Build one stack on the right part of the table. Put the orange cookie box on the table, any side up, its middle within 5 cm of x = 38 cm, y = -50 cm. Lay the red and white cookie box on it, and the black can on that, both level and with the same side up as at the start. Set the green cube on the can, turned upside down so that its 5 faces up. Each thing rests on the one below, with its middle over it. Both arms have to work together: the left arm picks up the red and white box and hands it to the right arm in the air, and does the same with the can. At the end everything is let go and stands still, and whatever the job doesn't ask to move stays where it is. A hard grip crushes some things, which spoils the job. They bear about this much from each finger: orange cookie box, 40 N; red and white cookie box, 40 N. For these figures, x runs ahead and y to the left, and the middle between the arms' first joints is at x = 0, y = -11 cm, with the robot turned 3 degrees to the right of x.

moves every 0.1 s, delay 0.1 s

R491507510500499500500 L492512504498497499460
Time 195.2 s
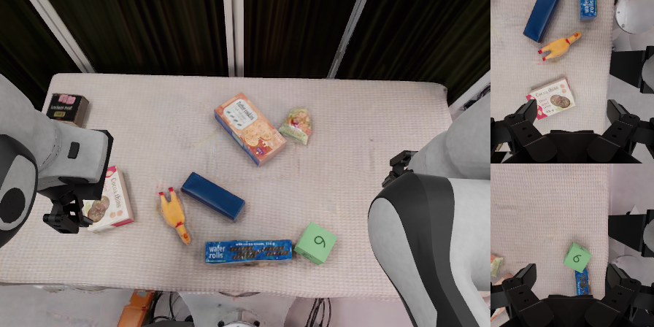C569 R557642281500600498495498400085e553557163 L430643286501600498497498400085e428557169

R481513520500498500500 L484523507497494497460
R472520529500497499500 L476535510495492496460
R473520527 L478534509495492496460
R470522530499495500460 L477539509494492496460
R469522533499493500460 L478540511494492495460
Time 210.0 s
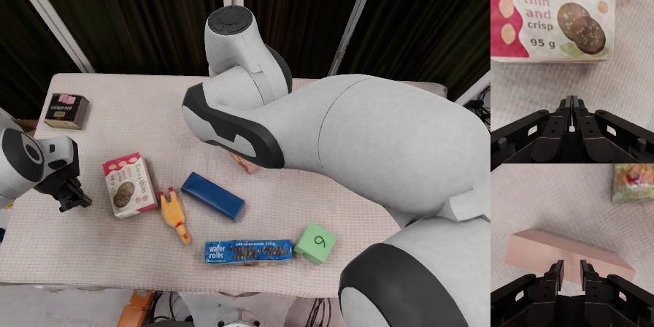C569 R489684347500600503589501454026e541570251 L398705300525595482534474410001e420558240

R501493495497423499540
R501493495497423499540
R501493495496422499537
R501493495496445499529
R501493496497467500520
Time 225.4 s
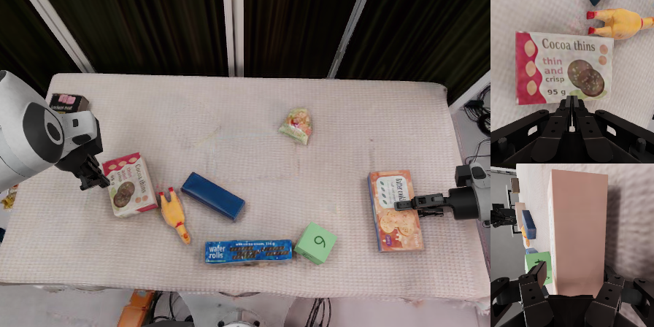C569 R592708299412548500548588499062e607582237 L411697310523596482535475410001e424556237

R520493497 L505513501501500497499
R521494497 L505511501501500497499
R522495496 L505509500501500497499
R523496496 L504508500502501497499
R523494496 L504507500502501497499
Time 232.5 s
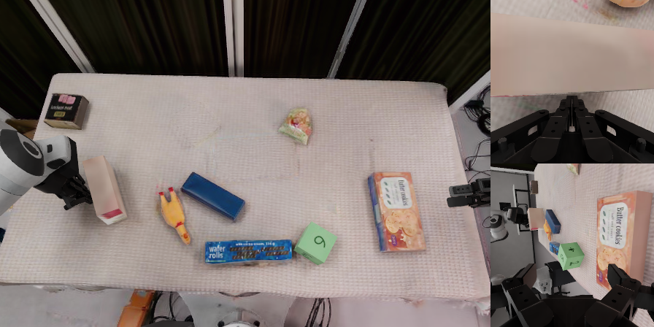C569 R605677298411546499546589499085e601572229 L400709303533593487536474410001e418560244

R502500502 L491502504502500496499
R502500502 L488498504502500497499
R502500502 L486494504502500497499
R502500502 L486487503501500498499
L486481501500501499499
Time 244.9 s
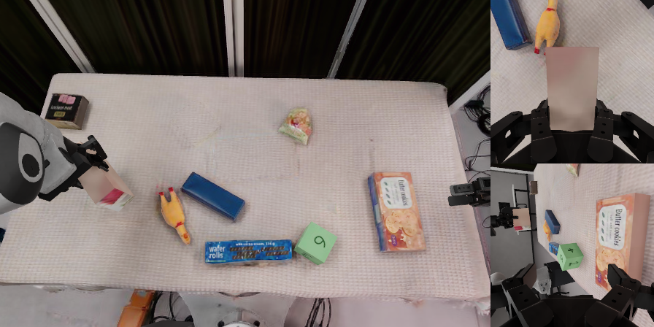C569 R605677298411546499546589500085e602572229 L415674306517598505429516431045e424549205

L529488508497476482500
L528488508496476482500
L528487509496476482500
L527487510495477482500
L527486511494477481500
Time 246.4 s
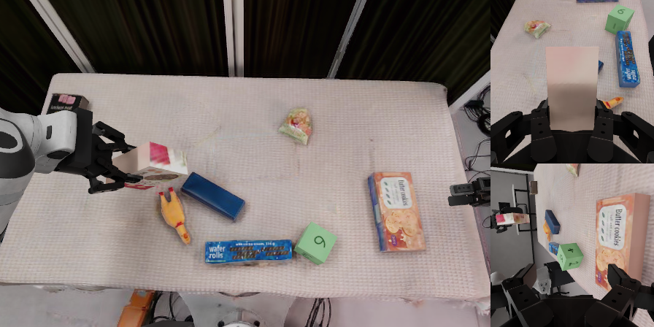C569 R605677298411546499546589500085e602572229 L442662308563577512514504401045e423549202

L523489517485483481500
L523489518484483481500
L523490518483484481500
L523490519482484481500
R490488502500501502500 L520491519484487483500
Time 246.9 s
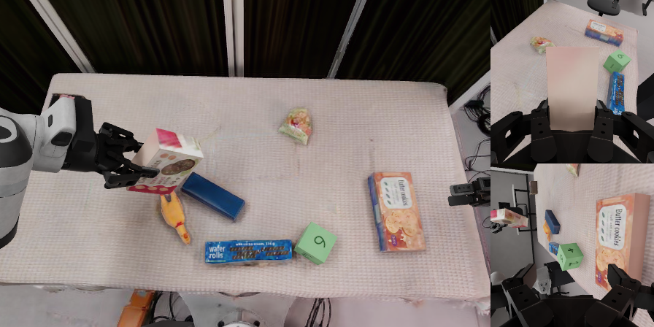C569 R605677298411546499546589500085e601572229 L451657309576564512532480407045e423549204

R481477504501502503500 L518492519486488485500
R472465505501502505500 L515493518487490487500
R473466505501503505500 L511495517490492490500
R470462505500503506500 L511495517490493490500
R468460506500503507500 L512494518490492489500
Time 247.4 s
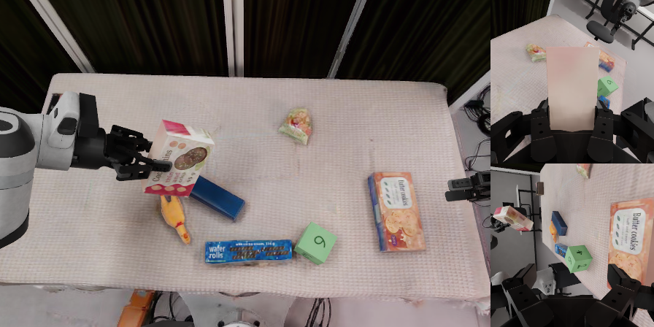C569 R601671300410544500544590502085e598568228 L457654310583554510537459417045e423549208

R465458506499504509500 L513494518489492488500
R471466505499504507500 L510496518491493490500
R468467505499503507500 L510496517490493490500
R465466506499503508500 L511495518489493490500
R460463508498503509500 L513494518488493489500
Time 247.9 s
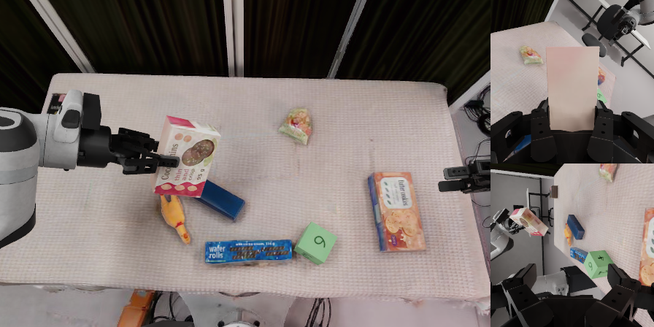C569 R592660301408540502540592502085e592563226 L461652310587548510537446424045e423550211

R467470506498503508500 L511495518491494491500
R463476507498503507500 L511496518490494490500
R459480507498503508500 L511495518489494490500
R452482509498503509500 L513495518487494489500
R460486507498502508500 L510497518490495491500
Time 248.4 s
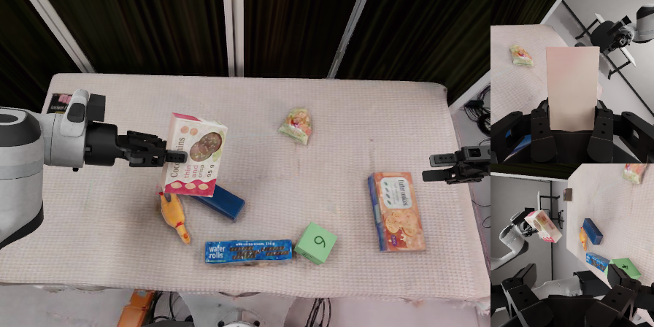C569 R579650304405532503532595502085e585559224 L466650311592539508535431436045e424550214

R458489507498502508500 L511497519490495490500
R457492509498502508500 L511497519489495490500
R453494510498503508500 L513496519487494489500
R461496509498503507500 L510498519489495491500
R459498510498503506500 L511498519489496491500
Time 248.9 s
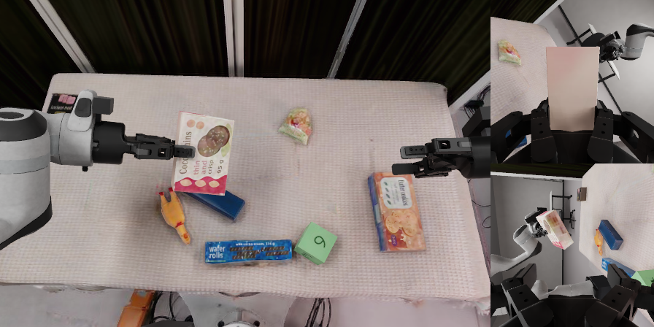C569 R563647307403524502524597502085e580558225 L470648311595531506529419448045e424550218

R458498512498503506500 L512498519488496491500
R453498513498503507500 L513497519487496490500
R461499511498502505500 L511499519489496492500
R460499511498502505500 L512500519489496491500
R459499512498502506500 L513500519488496491500
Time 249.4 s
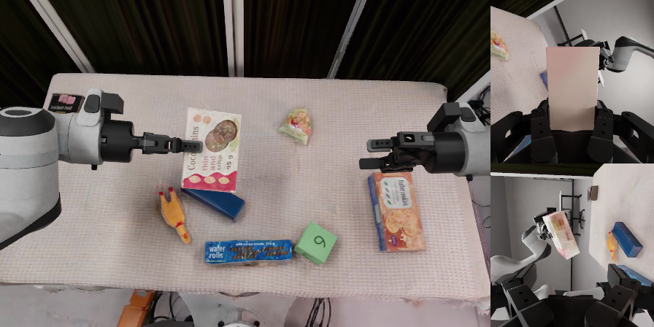C569 R548647309401517502517599502085e577557226 L474646312597523504522410462045e425551222

R455498513498502507500 L515500519487497490500
R462499511498502506500 L512501519489497492500
R460499512498502506500 L513503520489498492500
R459499513498501506500 L514503520488498492500
R456500514499501507500 L515503520487498491500
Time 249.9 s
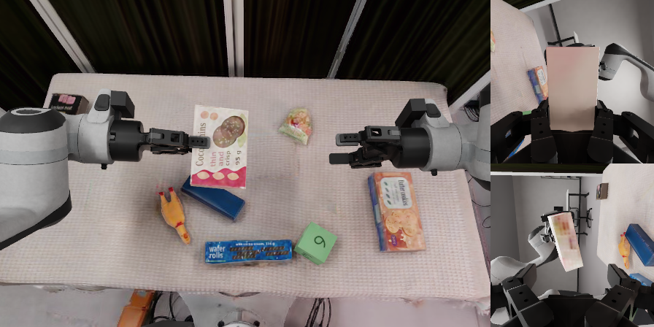C569 R534646312401511501511599501085e575557228 L478645312599514502514404476045e426552226

R462500513499501507500 L513504519489498492500
R466501513498501507500 L512506519490498493500
R471502513498501507500 L510506519491498494500
R475502513499502506500 L509505519492498494500
R478502512499502506500 L508505519493498495500
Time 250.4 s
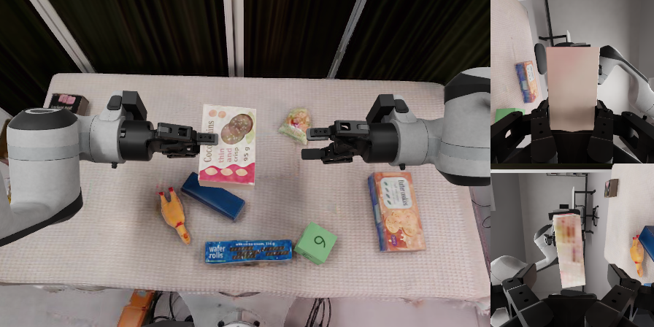C569 R521646314400507499507600501085e573558231 L482645313600507500507401490045e428554232

R481501512499502506500 L508505518494498496500
R484500511499502505500 L507505518496498496500
R486500511499502505500 L506504518496498496500
R487500511500502505500 L506504518497498496500
R487500511500501505500 L505504518497498497500
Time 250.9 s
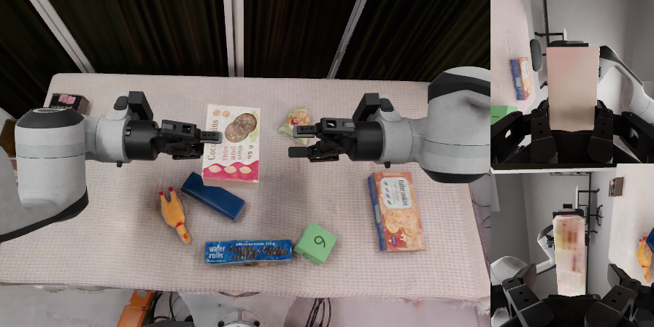C569 R515646315400504498504600500085e573559232 L484645314600503498503400497045e428555234

R487500511500501505500 L505505518497498497500
R489500511499502504500 L505504517498497497500
R492500511500502504500 L504504517499497497500
R494500511500502504500 L503504517499497498500
R496499510500502503500 L503504516500497498500
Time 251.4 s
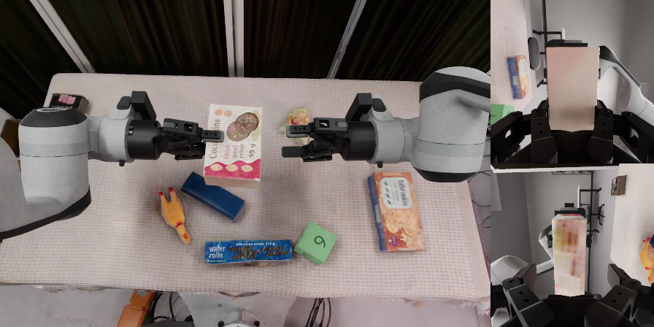C569 R513647315400503498503600500085e572559233 L485646314600502498502400500045e429555236

R496499510500502503500 L503504516500497498500
R496499510500502503500 L503504516500497498500
R496499510500502503500 L503504516500497498500
R496499510500502503500 L502504516500497498500
R496499510500502503500 L502504516500497498500
R497499509500502503500 L502504516500497498500
R499499507500501503500 L502504516500497499500
R501500505 L502504516500497499500
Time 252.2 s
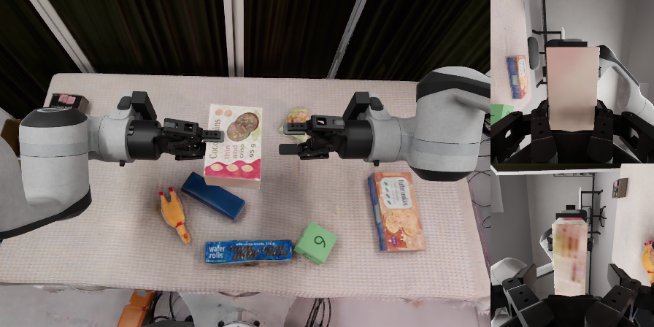C569 R511646317400502499502600500085e573559234 L485646314600501498501400500045e429555236

R502500503 L502505514
R502499502 L502504512
R502499502 L502504512
R502498502 L502503511
R502498501 L501503511
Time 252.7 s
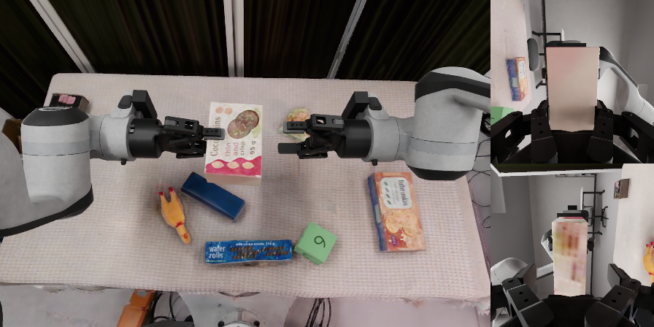C569 R511647318400500499500600500085e574560235 L485646315600501499501400500045e429556237

R502498501 L501503511
R502499501 L501503511
R502499501 L501503511
R502499501 L501503511
R502499501 L501504509
R502499501 L501504506
R502499501 L500503503
R502499501 L499501502
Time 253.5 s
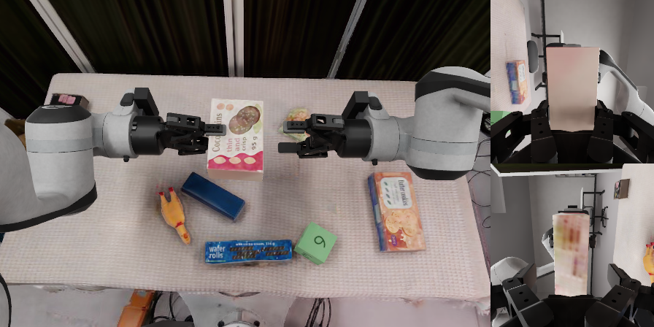C569 R511647318400500499500600500085e574560235 L486646318600500500500400500045e429557239

R502499500 L498500501
L498499501
hold
hold
hold
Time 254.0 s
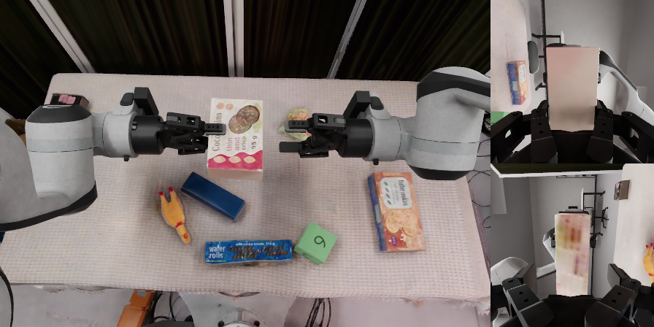C569 R512647318400500500500600500085e574560235 L485647318600501500501400500045e430557239

hold
R488500499
R479500499
R478501499
R476503499
R477505498
R478506497
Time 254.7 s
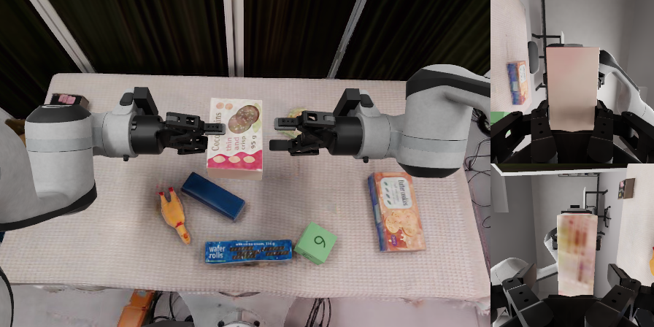C569 R507645319400498499498600500085e574561236 L485647318600501500501400500045e430557239

R480506497
R484506497
R487505497
R488505497
R488505497
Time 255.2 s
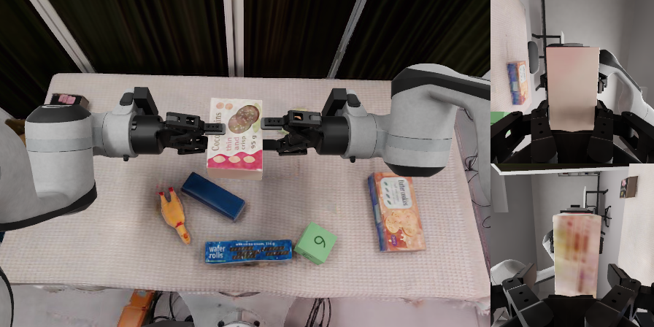C569 R501645319400498499498600500085e572560236 L485647318600501501501400500045e430557239

R488506497
R488506497
R491506496
R493505496
R495505497499501498460
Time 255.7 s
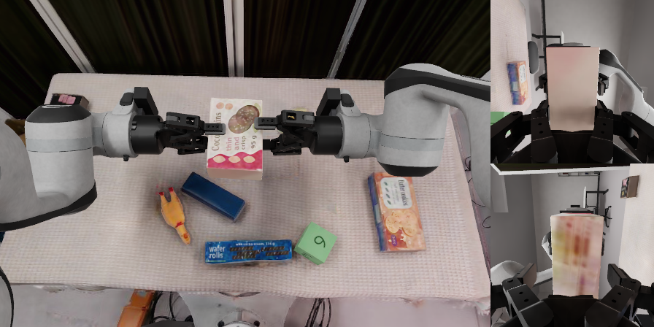C569 R498645319400498499498600500085e571560237 L485647318600501500501400500045e430557239

R496505497499501498460
R496505497499501498461
R496505496499501498471
R496505496499500498480
R496505496499500498490
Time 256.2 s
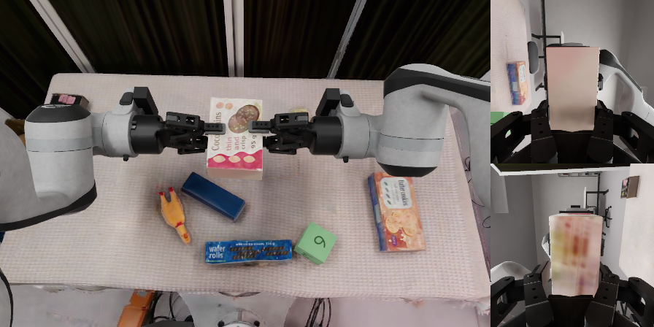C569 R498646319400498499498600500050e571560237 L485646318600500501500400500045e430557239

R496503496 L501502499
R496503496 L501503498
R496503496 L501503498
R496503496 L501503498
R496503496 L501503498
R496503496 L501503498
R496503496 L501503499
R496503496 L501502499
R497502497 L502501500
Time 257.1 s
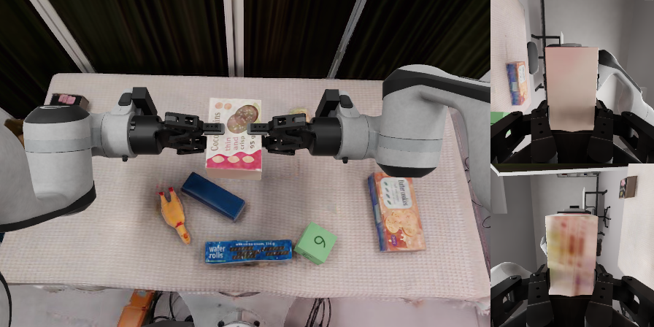C569 R497646319400499500499600500044e571560237 L485646318600500501500400500044e429557239

R498501497 L502501500
R498501497 L503500500
R498501497 L503500500
R498501497 L503500500
R498501498 L503500500
R498500498 L503500501
R498500498 L503500501
R498500498 L503500501
R498500498 L503500501
R498500498 L503500501
R498500498 L503500501
R498500498 L503500501
R498500498 L503500501
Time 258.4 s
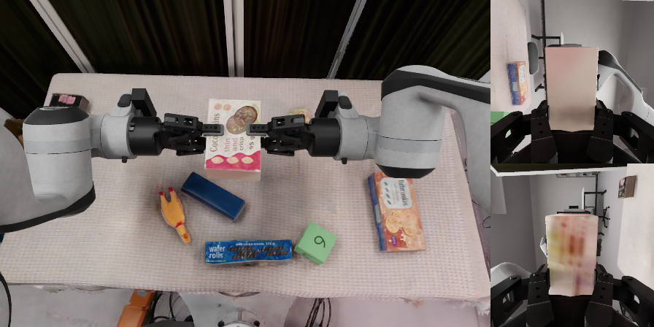C569 R497647318400499500499600499044e570560237 L484647318600500501500400500044e429557239

R498501498 L503500501
R498501498 L503500501
R498501498 L503500501
R498501498 L502500501
R498501498 L502500501500501500540
R498501498 L502500501500501500540
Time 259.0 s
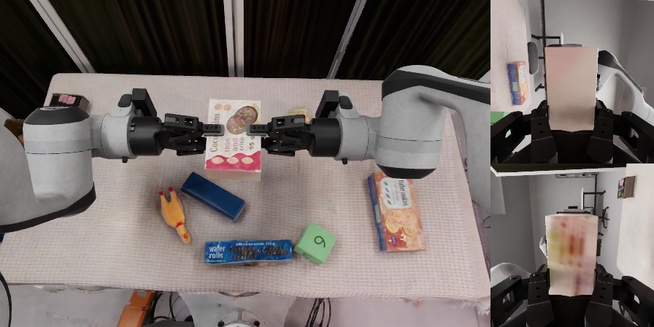C569 R497647318400500500500600500044e570560236 L485647318600500501500400500046e429557239

L502500501500501500537
R504497503 L497501502500500500528
R509496507 L494502503499499500519
R510495507 L493502503499498500510
R509495507 L493503503
